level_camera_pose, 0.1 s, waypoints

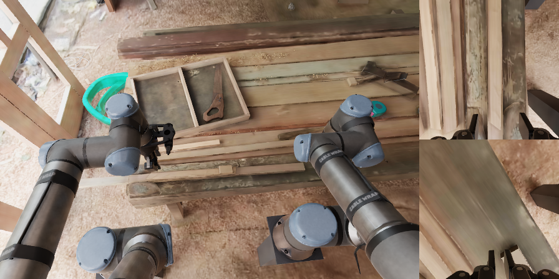R 388 880 443, -4 100 -1, -45 -2 -89, 14. L -200 796 391, 9 100 0, 8 0 -100, 48. Camera 967, -2 86 51, 100 2 0
R597720361496600499455498411014 L450699348509600500508500400048

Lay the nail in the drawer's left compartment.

R625722363497600499442498419014 L444696347509600500508500400048
